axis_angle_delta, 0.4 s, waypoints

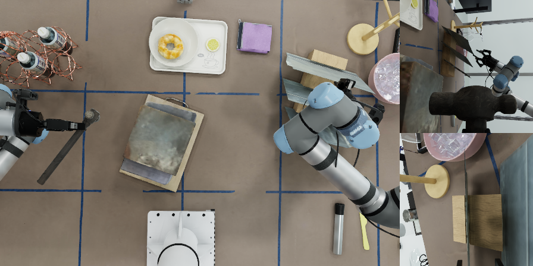R 572 -522 240, 53 -14 -84, -80 25 -55, 41. L 441 288 335, -5 -98 -17, -3 -17 98, 22. Camera 379 -41 1300, 4 -3 -100, 0 -100 2

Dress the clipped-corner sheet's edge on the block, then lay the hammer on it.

right position: -15.2 2.4 1.2; gripper: 4.2
left position: 0.0 0.1 0.0; gripper: 0.0
